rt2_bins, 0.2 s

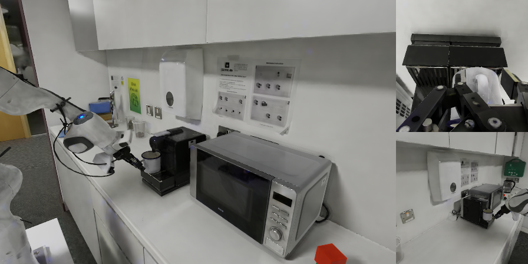R 483 44 114, 61 6 -79, -9 100 1, 49. Camera 97 -785 576, 63 71 -31, 75 -66 2

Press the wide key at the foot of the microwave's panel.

0 128 128 128 127 127 128 115
